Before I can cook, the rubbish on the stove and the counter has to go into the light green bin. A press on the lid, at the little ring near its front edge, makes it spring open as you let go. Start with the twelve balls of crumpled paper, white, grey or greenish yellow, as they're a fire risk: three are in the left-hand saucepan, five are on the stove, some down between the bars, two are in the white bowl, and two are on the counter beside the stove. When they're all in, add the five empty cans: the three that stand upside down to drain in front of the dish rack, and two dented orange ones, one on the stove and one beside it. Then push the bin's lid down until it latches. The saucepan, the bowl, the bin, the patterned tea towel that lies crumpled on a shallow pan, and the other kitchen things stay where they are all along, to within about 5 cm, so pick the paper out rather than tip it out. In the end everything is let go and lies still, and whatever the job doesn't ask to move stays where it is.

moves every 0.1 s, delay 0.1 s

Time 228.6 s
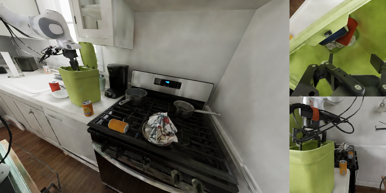C526 R371548423506598519449486585080e354469292

R451452489507488484500
R441469489508488482500
R435483489508489482500
R432499491510490482504
R432508495512490483500
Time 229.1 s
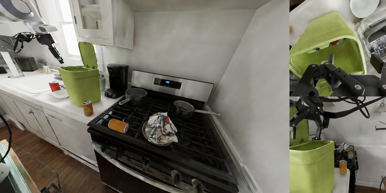C526 R346535418519594529432491573081e348469280

R434522501514490485506
R436532505514489486500
R438544510515488487500
R437551514516486488500
R436558518516485489500
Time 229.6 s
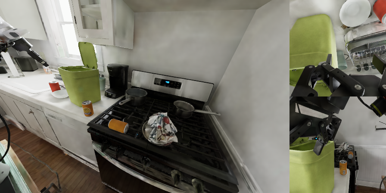C526 R321547417531582547420496559087e343469279

R435562521516485491500
R434565524515485492500
R432567527514484494500
R432568531512484496500
R433568536511485498500
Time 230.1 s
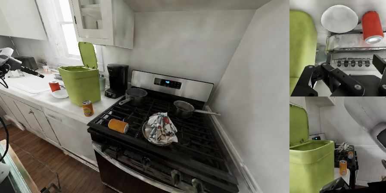C526 R301571420534564568409504542087e341471295

R446560544507489501500
R458555549504492504500
R470539541502496505500
R478525530501498505500
R481512519502499505500
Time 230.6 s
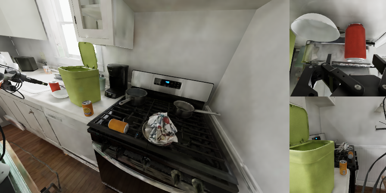C526 R292588431529560574406506533087e347477322

R482503512503499504500
R483499509503499504500
R485498508503499503500
R489500507502499503500
R494503505
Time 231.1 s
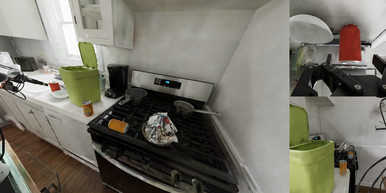C526 R288588433527559576405503532087e348479327

R498504504
R499503502
hold
hold
R500498499
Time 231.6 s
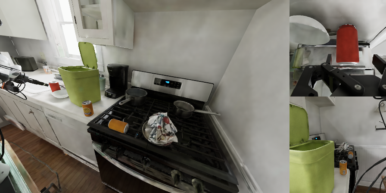C526 R287589434527559576405501532087e348480328

R500498499
R500499499
R500499499
R500499499
R501499499
R501499499
R501499499
R501499499
R501499499
R501499499
R501499499
R501499499
R502499499
R502500499
R502500498
R502501498
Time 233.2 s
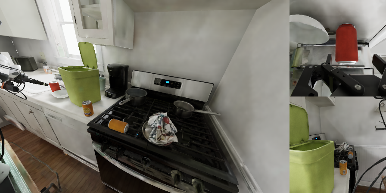C526 R287588434526559576405501532087e347480328

R502501498
R502501499
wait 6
R504508510
R509516520
R510522528
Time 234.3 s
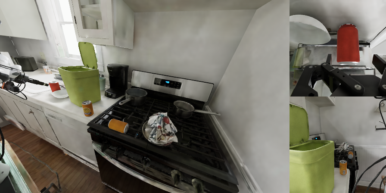C526 R290589435527559576405502532087e348480329

R507528533
R502529533
R498528532
R495525529
R494522526
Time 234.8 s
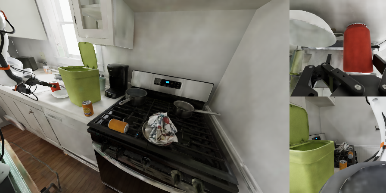C526 R295596444528559576405503532087e350484335

R492518522
R492515519
R491512515
R490509511
R490507509501500501460
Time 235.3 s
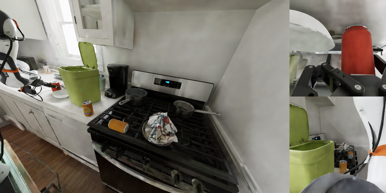C526 R296600448527560575405502532087e351488340

R490506508501500501460
R491506508501500501460
R492506508501500500460
R493507507501500500460
R496507505500500500460
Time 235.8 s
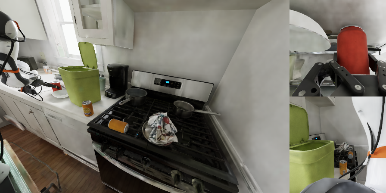C526 R294599449526559576405502531065e351489341

R498507503500501500460
R499507501
R500507499
R500507498
R500507498
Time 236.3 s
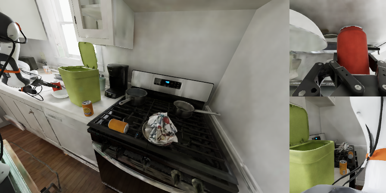C526 R294599450527559577405502532065e350489341

R500507498
R500507498
R500507498
R500507498
R500507498
R500507498
R500507498
R500507498
R500496492
R500485487499501501490
R506467481498503504490
R513450475497505506490
R526432473496507507490
R538422471495508507490
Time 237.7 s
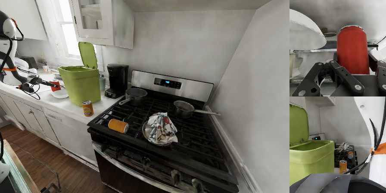C526 R294592448526563573407495537065e350485335

R546420471495508507490
R550422470495508507490
R552425470495509506490
R552428470495510506490
R554428472496510507490
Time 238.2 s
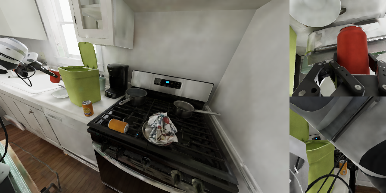C526 R308565444524573564414486549065e349473311

R556428474496511508490
R558428477496511509490
R556428478495511509490
R556433477494511510490
R553436478492511511490
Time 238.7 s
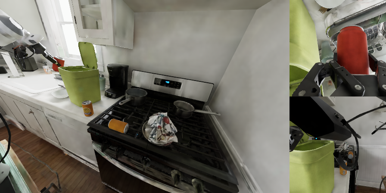C526 R329538440524579556426477563065e344469291

R554446479492510511490
R555454480492509511490
R557471480492509510490
R558484479492508510490
R558502479492508509490
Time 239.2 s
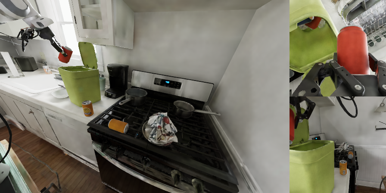C526 R354521435521586546441474576065e346469285

R557514479492508509490
R549529478492507509490
R540541479493506508490
R527556478492506509490
R518565479491506510490
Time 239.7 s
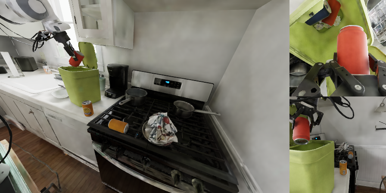C526 R375532428517592534454477585065e350468287

R509571483489506512490
R505573486488506513490
R502569491489505513490
R500564495491504512490
R499549497494503509490
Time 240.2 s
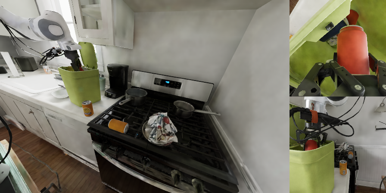C526 R378559424506598518463486592065e354469295

R498537498498501506490
R497519498500500504515
R496506497501500503515
R496499496502500502515
R496496496502500502508
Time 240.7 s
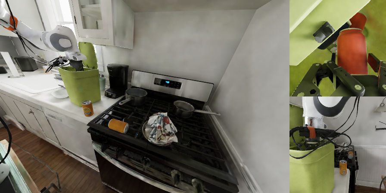C526 R379569424503599514464488593080e356470302

R496496495
R496496495
R497496495
R498497494
R499498495
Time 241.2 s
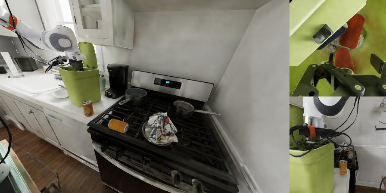C526 R378568424502599515465486593080e356469301

R499499496
hold
hold
hold
hold
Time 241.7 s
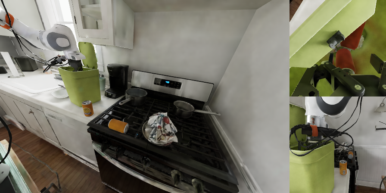C526 R378568423502599515465486593080e355469299

hold
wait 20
R499486500
R498471500499499500500
R496451497496498502500
R494436493494496503500
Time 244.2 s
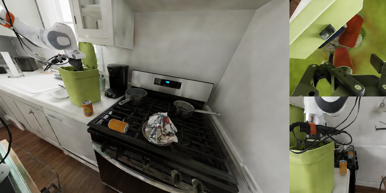C526 R378563424501599515464486592080e355469299

R499430485493496505500
R506430479492495507500
R519441471492495510500
R529452466492496512500
R543469460492495514500
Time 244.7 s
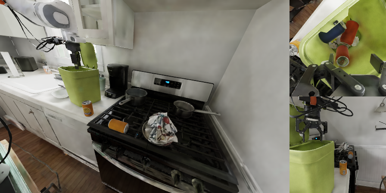C526 R380539418491599506459491591080e356469298

R551480456492494516500
R557494455492493518500
R560504456491493520500
R556518462490493520500
R552528469489493519500
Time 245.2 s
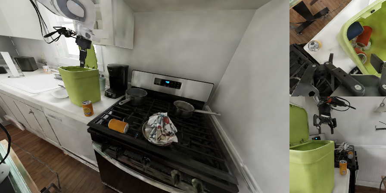C526 R401536400469595495454489588080e363470301

R545544476487492519500
R541555480485491519500
R535566485483491519500
R532573487482490519500
R528574490481490518500
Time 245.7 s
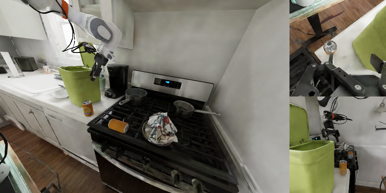C526 R416558391449583476446491584080e378479317

R526574491480490517500
R523568492479490514500
R520564491478490512500
R511550489482491507500
R503537486487493503500
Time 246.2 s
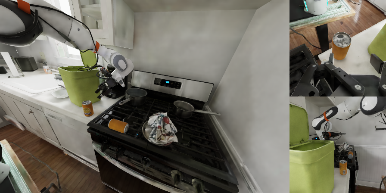C526 R420586388436562454439496579080e393498335

R502517488492495500500
R503499490494496497500
R505490493496497496500
R506488493496497496500
R505490492496498496500
